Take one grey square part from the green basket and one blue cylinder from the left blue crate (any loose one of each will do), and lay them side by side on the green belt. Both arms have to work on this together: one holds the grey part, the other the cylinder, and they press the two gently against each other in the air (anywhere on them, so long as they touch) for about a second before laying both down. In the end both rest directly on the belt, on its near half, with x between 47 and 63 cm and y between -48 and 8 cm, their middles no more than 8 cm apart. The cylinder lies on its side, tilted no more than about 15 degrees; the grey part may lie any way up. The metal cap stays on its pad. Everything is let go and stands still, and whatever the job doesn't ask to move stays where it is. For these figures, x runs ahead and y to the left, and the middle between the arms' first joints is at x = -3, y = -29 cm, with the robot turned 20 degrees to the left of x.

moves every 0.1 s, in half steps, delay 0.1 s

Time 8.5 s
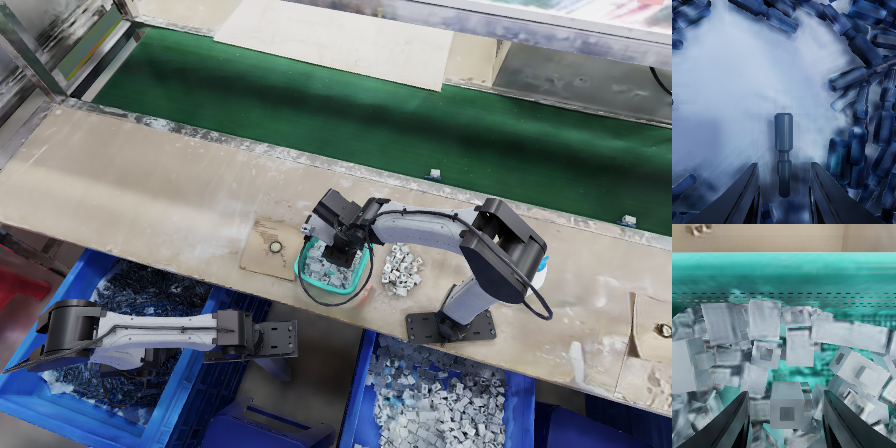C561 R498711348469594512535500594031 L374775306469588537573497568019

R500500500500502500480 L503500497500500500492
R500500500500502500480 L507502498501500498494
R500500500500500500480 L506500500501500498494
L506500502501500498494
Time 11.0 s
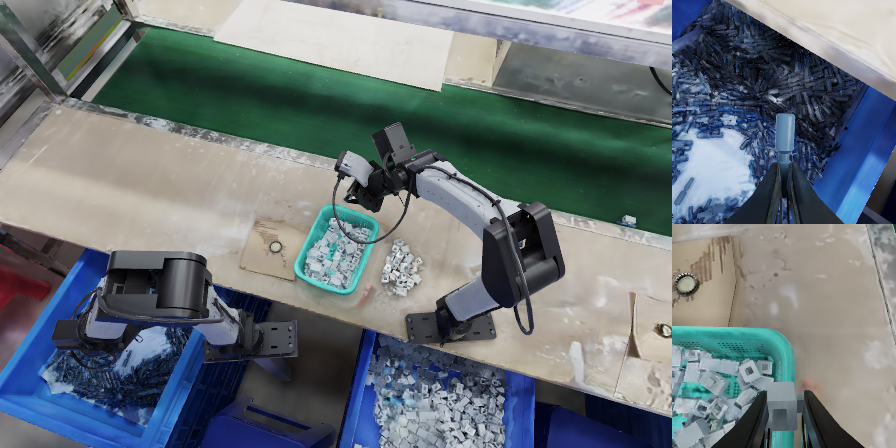C561 R508689377439577520533501595020 L389719323489580559596495526007

R497466556509488518490 L524420571512530514494
R498464558511488518490 L525422571514530515494
R498464558511488518490 L530426571515528513494
R498466558511488518490 L536430572513528511494
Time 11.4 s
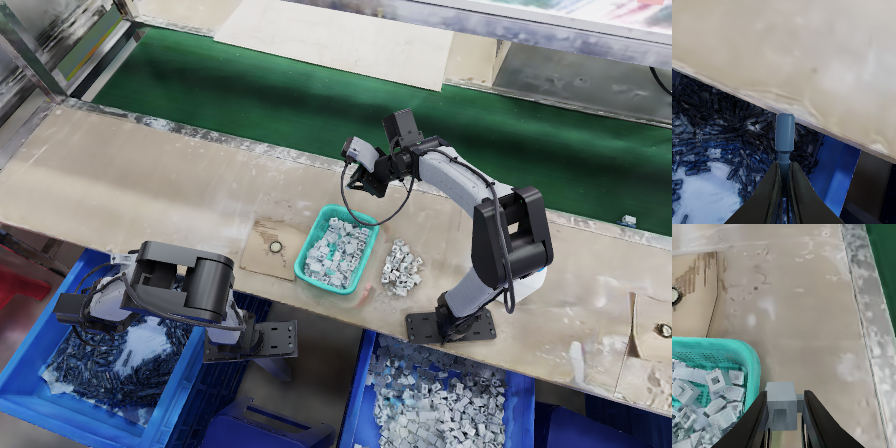C561 R510688386434573520530502595020 L396710333497577564599496510007

R497466560512488516490 L539432574514526509494
R498468558512488516490 L541434574515524507494
R500468559510488516490 L544438573516522503494
R501472557509488518490 L548440574515522500494
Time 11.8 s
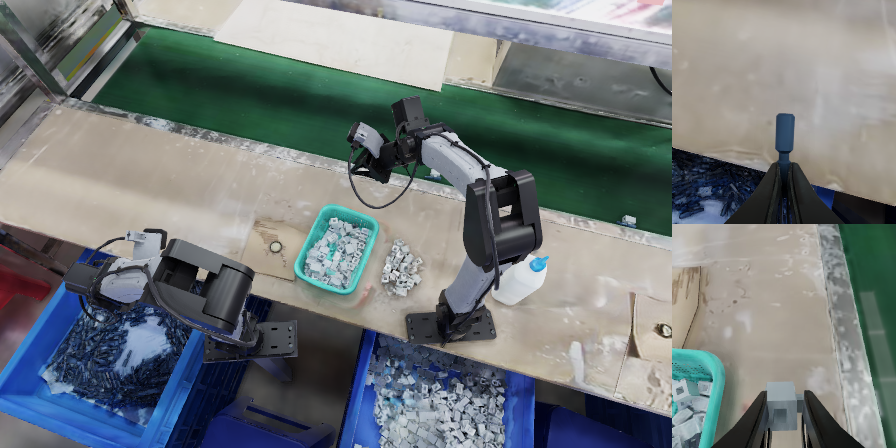C561 R511687395429568520528501596020 L403704343505575566600499494007

R501474557509490518490 L550442573515520500494
R501474555509490518490 L554444574515520500494
R501472557509490518490 L556446573513518500494
R501474557509490518490 L554448574513518500494
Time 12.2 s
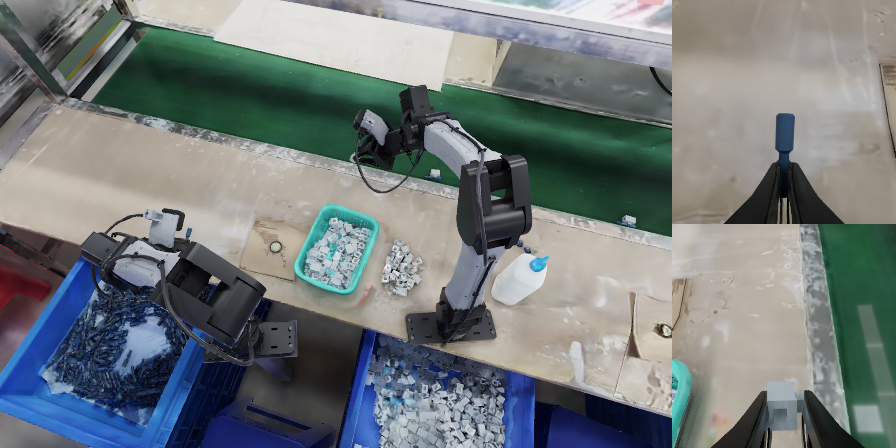C561 R513686405425563520526501596020 L413700353516572567598498480007

R501476557507490517490 L555450572513518498494
R499478556507490519490 L555452572513516498494
R499478556508488520490 L555452572513516498494
R499480554508488520490 L557454571513516498494
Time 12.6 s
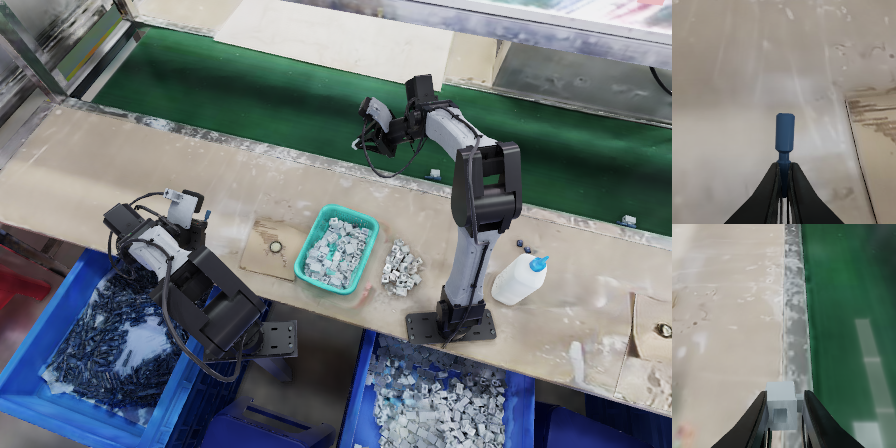C561 R514686414420557519524501597020 L423697364525570567595497468007

R497482554508488521490 L559458571511516497494
R496482551508490521490 L560464570509516497494
R495482542507490519490 L560470568508514496494
R493482534507490519490 L560472568508514496494
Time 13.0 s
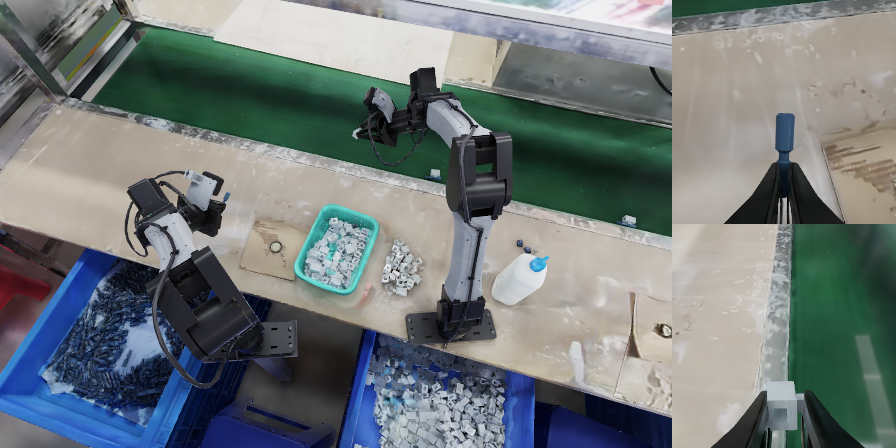C561 R515687423415550518521502598020 L433693374534566567590499456007

R492480531507492517490 L560474568506514496494
R493482523505492516490 L560474568506514496494
R493482521506494514490 L563476566506512496494
R494482517506494513490 L563476566507512498494
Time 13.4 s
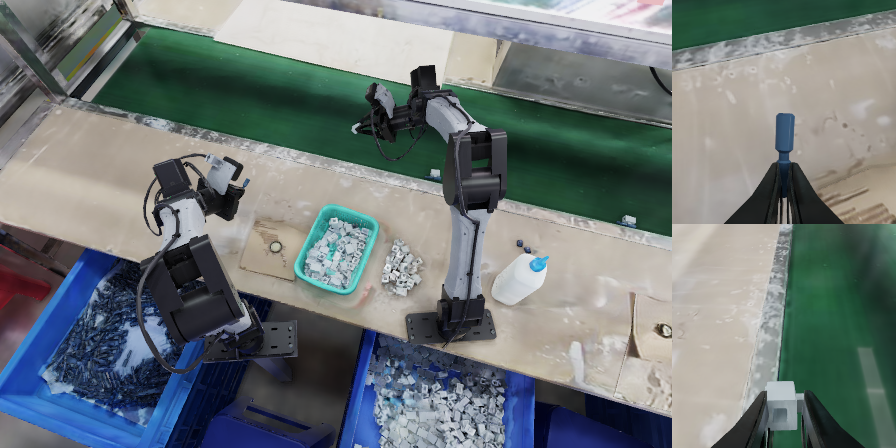C561 R515687427412544516519502598020 L444693384543563565584498446007

R493482515505494510490 L565478565505514497494
R494482513505496510490 L565478565506514496494
R496484513504496508490 L566478568508514496494
R497486510502496507490 L569478566508514496494
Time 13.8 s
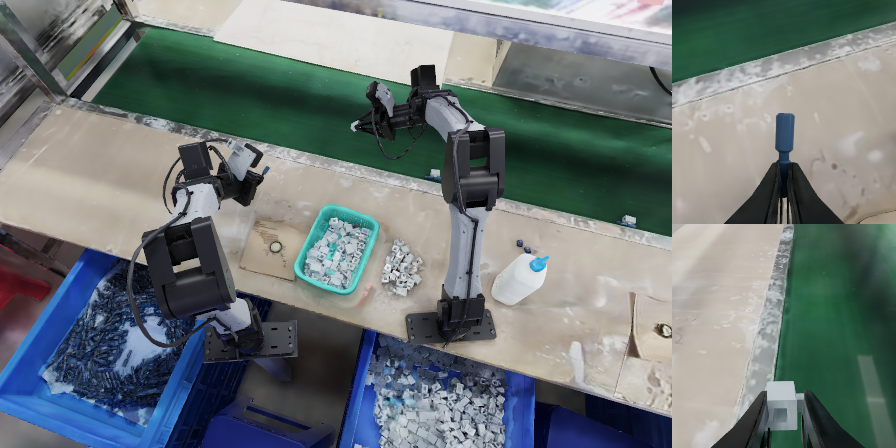C561 R514686429410541515517501599020 L455693393550562561579497438007

R498488508503498505490 L572480565508514496494
R499488504 L572480563508514496494
R497486503 L572482563508514496494
R497488501 L575484562508514496494
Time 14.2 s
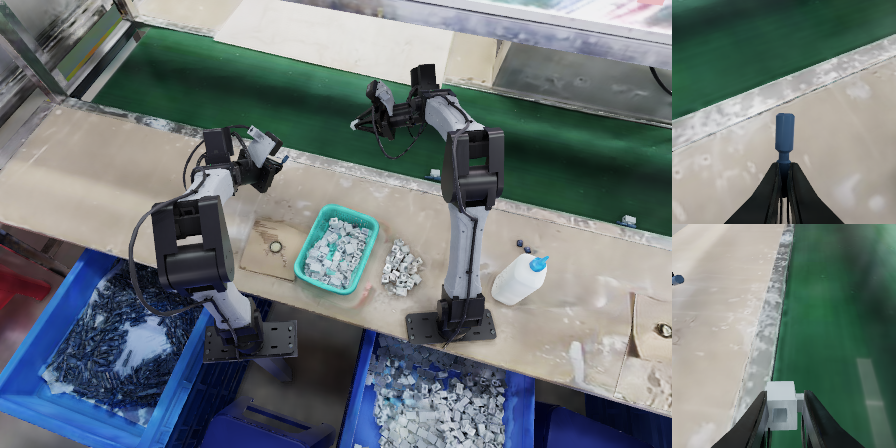C561 R514686430410540515517500599020 L466694403557559557572497431007

R499488504 L575484562508514496494
R499490504 L575484560506514496494
R499492504 L577484561508514496494
L580482559508514494494
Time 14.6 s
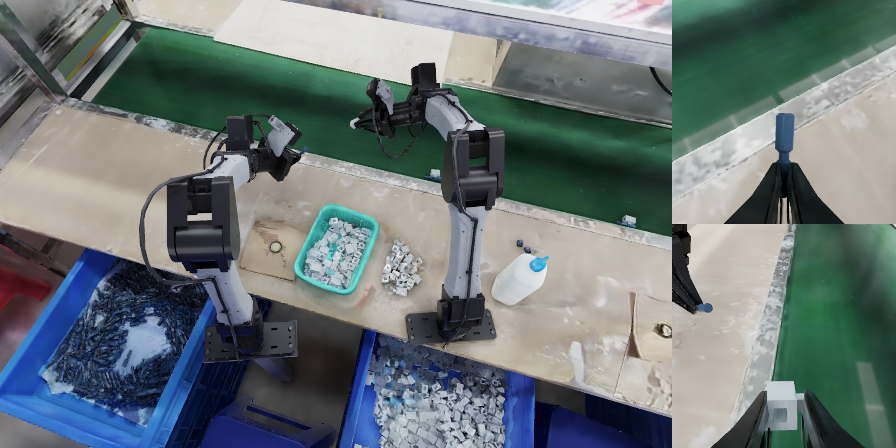C561 R514685430409539515516500599020 L477695411563558552565497424007

L581484555508514494494
L574484551506514494494
L566484544506512494494
L545480529506508496494
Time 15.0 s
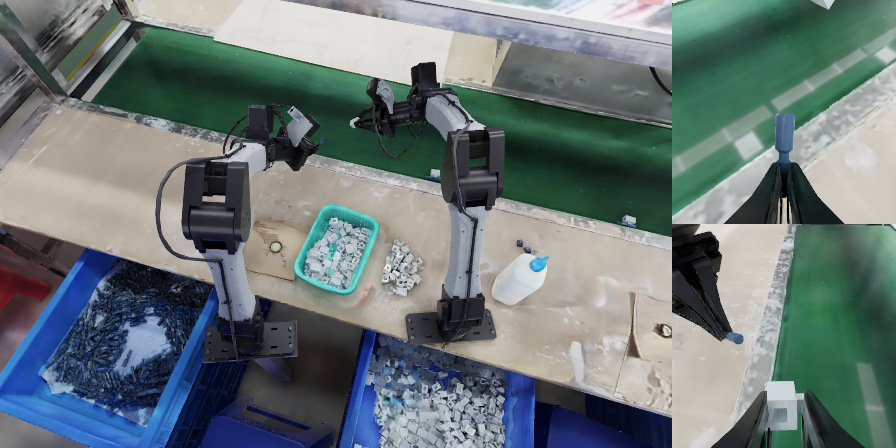C561 R514685430409539515516500599020 L488697420568556548559497420007

L543478522506508496494
L543476524506508494494
L545478523504510493494
L543482518504508495494
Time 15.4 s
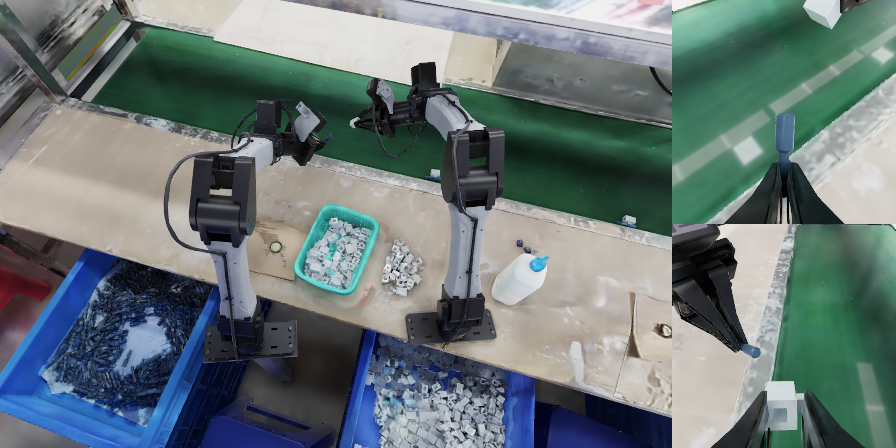C561 R514685430409539515516500599020 L492697423569555546557498418007

L537480516504508495494
L536480514504506495494
L536480514504506495494
L536482512502508494494
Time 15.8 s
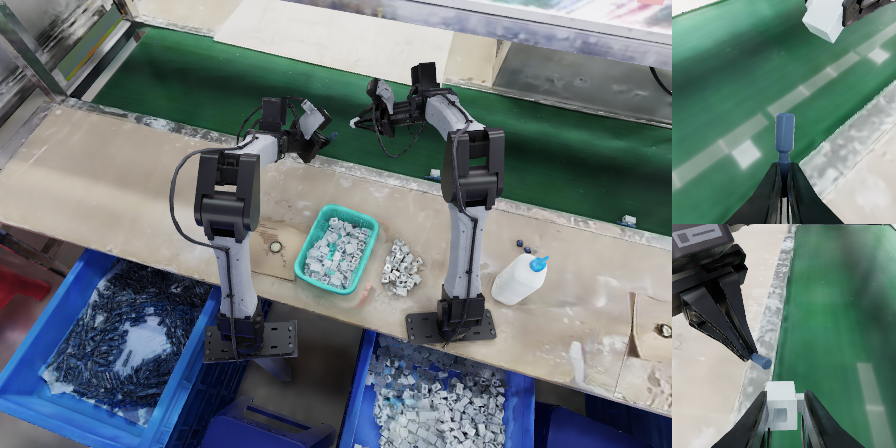C561 R514685430409539515516500599020 L495698425571554545555498416007

L536480514504508495494
L530480510504506495494
L526482504501504496494
L524480504501504496494
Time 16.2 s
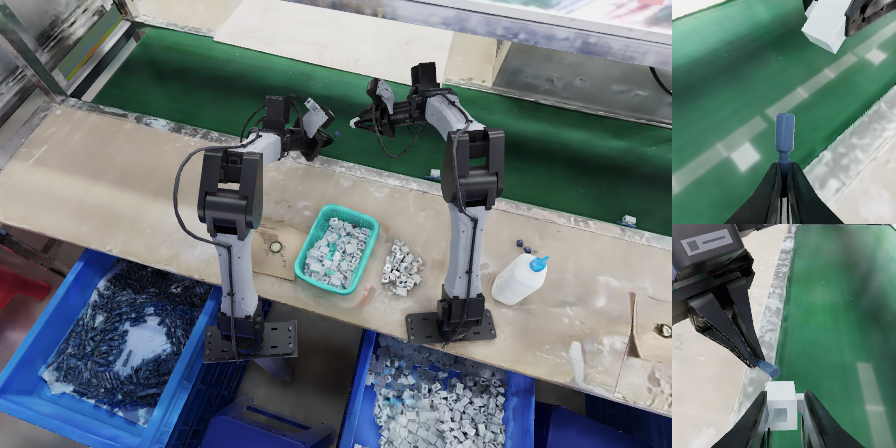C561 R514685430409539515516500599020 L497698427572554544554498416007

L522480505501504496494
L520482504
L520482502
L516486501
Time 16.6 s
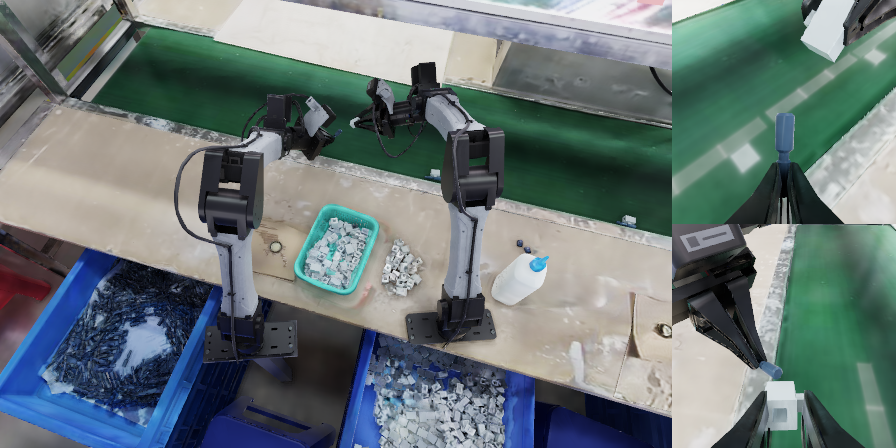C561 R514685430409539515516500599020 L499697427572553544553498415007

L511490499
L504496499
hold
hold
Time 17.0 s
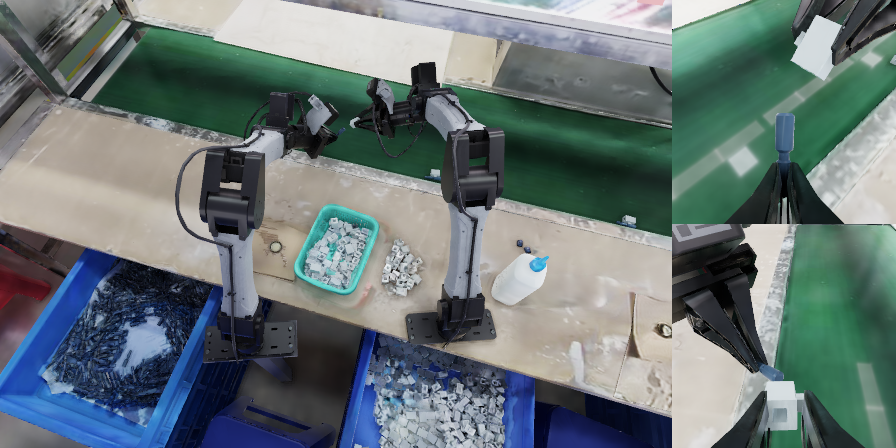C561 R514685430409539515516500599020 L500695427573552543552498415007

R496504499
R492508498 L502500501
R489514494 L502500501
R492518493494500500490
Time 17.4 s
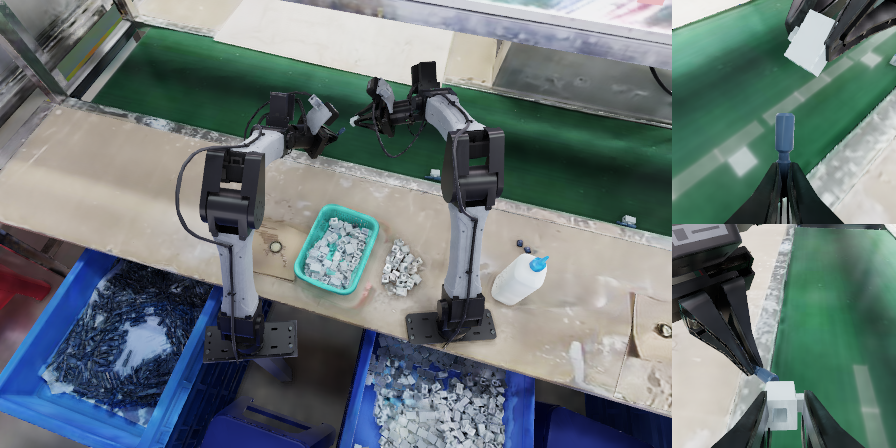C561 R514684431409538516516497599020 L500695427573552543552498415007

R489526488492500499490 L502500501
R486530485490500499490 L502500501
R482534484490500499490 L502500501
R483532482490498497490
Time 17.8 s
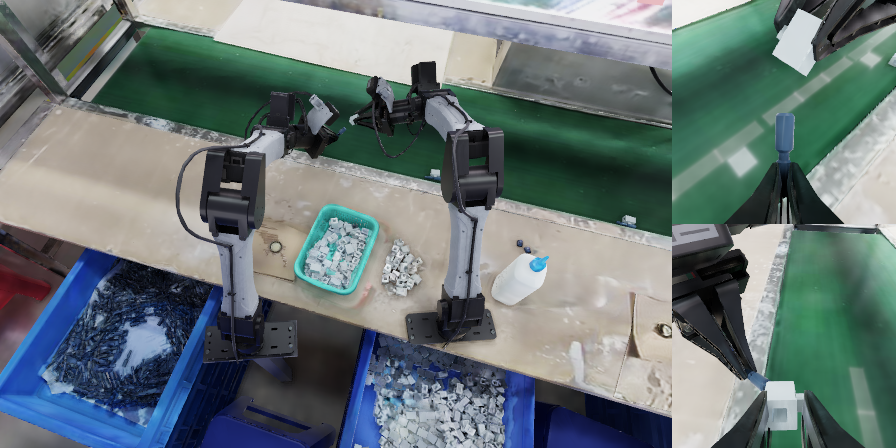C561 R513684432409537517517496598020 L501695427574552543552498415007

R482532484490500497490 L502502501
R483534486490500497490
R485536487490500497490 L502502501
R483538486490500497490 L502500501
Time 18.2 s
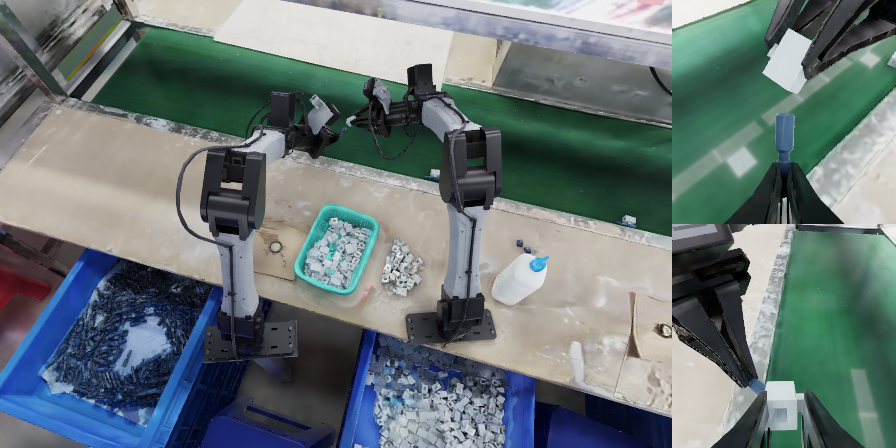C561 R511685432408536517517496599020 L501695427574552543552497414007

R483540486490500497490
R485536487489500496490
R490532486489500496490
R494528487491500495490
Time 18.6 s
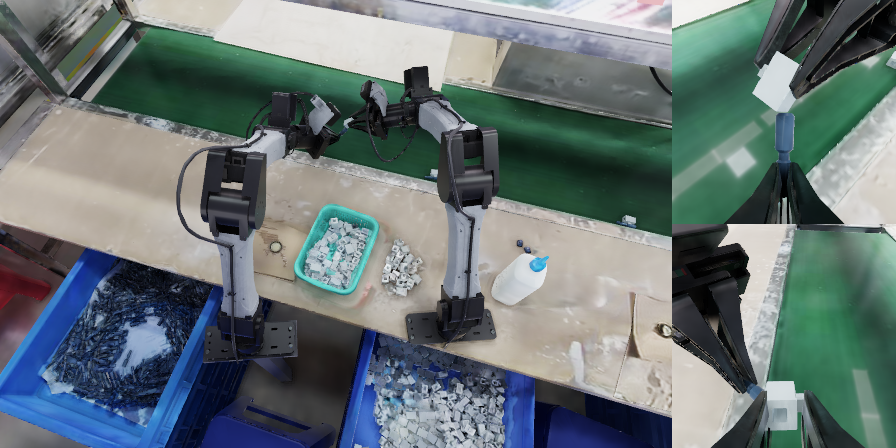C561 R510687432408536516516497599020 L502695427574552543552497414007

R495524488493500496490
R495522488493500496490
R494522487493500496490
R494520487493500496490
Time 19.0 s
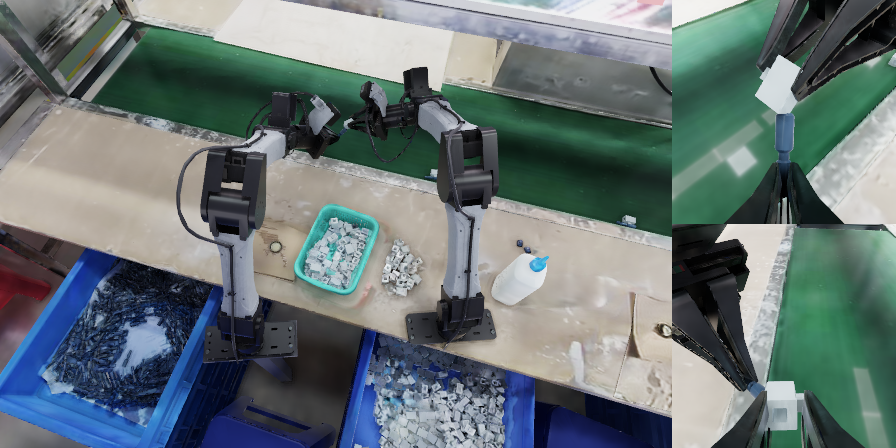C561 R510688432408537516517498599020 L501695427573553543552497415007

R494518487494500498490
R494514487 L503496499
R492506491 L505494497
R492496498 L508490494501504496494
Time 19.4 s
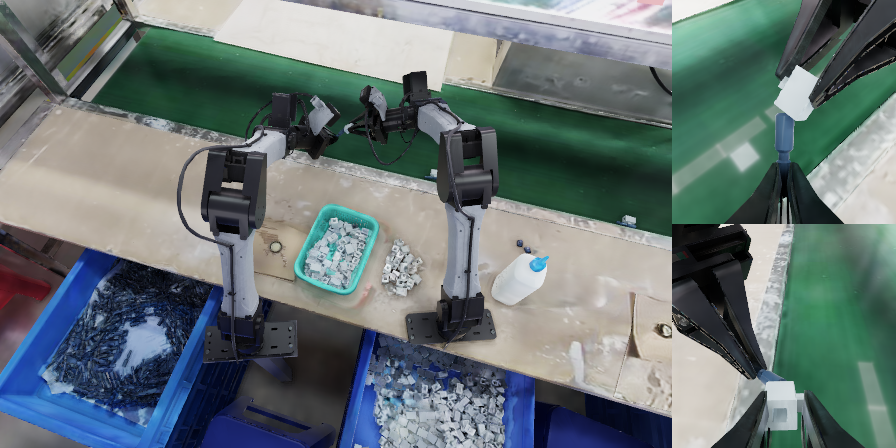C561 R510691431409539516517501599020 L501697428571554544554498416007

R492494498 L508490494502504494494
R494494498 L508490494501506496494
R494496498 L507492492501506496494
R495496496 L509492492501506496494
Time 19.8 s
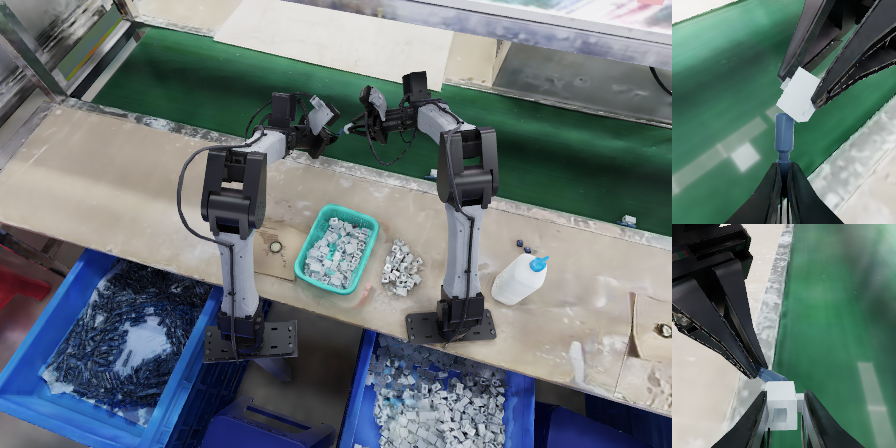C561 R510691431409538516517500598020 L500697428571554545554498416007

R495496496 L507492492501506496494
R497496497 L509492492501506496494
R497496497 L509492492501504496494
R496496499 L508492494
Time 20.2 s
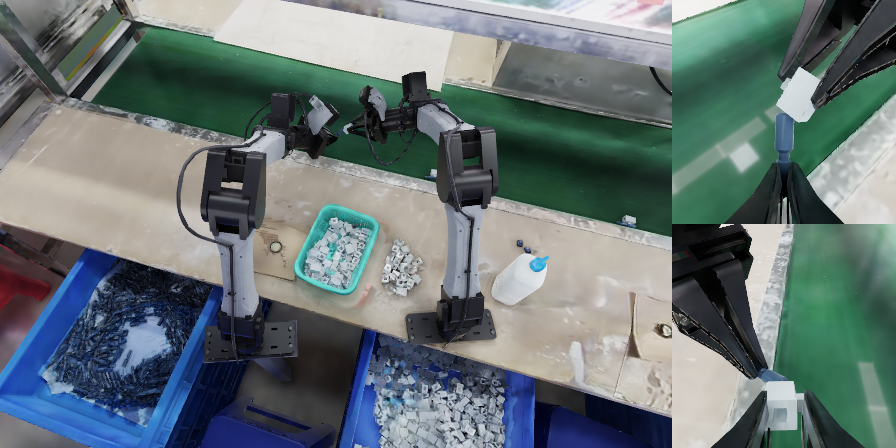C561 R510691431409538516517501599020 L500697428572554545554498416007

R498496499 L508492494
R498494499 L510490495
R498494499 L508490496
R509494505500508494490 L506492500500502500494
R520494511498516487490 L503494503499500502494
R534498517492528479490 L500498515496494507494
